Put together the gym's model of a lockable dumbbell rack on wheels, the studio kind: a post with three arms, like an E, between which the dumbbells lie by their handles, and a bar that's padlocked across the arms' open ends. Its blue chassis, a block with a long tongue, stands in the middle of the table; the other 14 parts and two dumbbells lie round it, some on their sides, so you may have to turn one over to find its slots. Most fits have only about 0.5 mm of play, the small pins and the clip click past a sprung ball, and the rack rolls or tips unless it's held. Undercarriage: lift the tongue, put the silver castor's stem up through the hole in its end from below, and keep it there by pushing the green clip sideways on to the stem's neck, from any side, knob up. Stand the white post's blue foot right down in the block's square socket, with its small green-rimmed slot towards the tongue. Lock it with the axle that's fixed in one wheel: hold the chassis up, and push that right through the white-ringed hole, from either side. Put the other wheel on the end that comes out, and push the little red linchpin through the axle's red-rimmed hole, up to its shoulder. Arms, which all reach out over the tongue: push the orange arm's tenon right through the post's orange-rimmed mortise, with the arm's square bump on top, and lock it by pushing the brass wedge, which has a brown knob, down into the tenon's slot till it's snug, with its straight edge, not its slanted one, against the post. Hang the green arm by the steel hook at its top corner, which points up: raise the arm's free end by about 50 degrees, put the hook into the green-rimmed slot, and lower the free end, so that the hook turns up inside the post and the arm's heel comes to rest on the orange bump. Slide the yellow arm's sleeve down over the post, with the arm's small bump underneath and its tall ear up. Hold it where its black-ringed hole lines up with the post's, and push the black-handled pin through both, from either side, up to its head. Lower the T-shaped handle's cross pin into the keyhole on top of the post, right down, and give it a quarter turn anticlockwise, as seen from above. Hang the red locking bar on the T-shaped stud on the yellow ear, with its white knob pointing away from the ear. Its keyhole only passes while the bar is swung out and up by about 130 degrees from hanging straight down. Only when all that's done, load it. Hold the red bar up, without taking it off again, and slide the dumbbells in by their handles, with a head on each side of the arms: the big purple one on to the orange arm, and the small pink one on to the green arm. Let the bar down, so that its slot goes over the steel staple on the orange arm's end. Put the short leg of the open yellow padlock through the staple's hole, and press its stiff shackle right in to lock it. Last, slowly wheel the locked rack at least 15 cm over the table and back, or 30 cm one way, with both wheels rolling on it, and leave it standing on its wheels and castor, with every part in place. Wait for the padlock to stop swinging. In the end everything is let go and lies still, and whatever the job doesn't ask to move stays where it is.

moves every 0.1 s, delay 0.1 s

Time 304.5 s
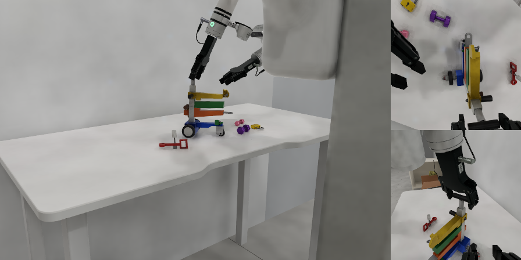C515 R527540558419549466462500592030e618460561 L500534537459591502474491404060e515456486

hold
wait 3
L502494500
L505489500
L509480500
L511474499
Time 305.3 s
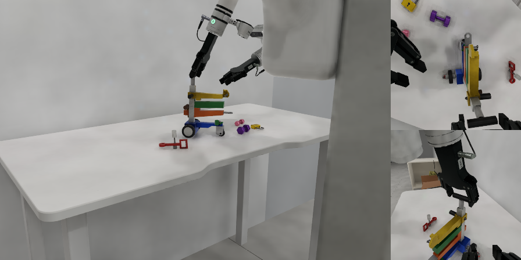C515 R527540558419549466462500592030e618460561 L502530537459591502474491404060e516454486

L507483500
L502494501
hold
hold
hold
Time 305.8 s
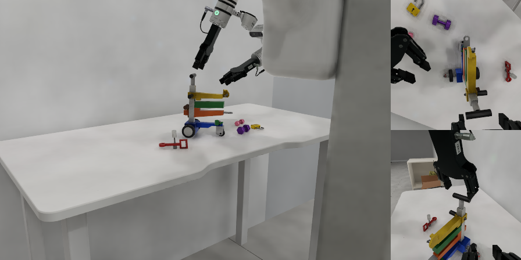C515 R527540558419549466462500592030e618460561 L504526537459591503474491404060e516452487

R499500499497502499500 L500500498499504499466
R499499497494504497500 L499500496498508499466
R497498495490507495500 L495501491497512499477
R496496495487509493500 L494501489497516499495
R496496495487510492500e508493501 L493502487497517499500
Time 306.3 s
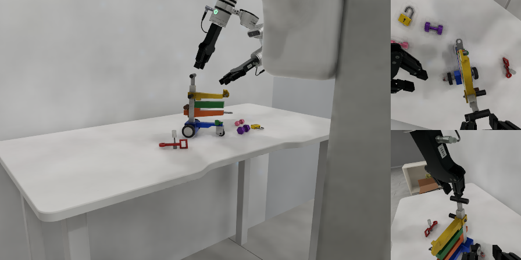C515 R526539556420550467471517594030e619458561 L504525535461592507456488411027e509454484

R496496495487510492500e509494500 L493502487497517499500
R497496496487510493500 L493501487497517499500
R497497495487510493500 L493501488497517500500
R497496495487511493500 L493501488497517500500
R497496494486511493500 L494501488498517500500
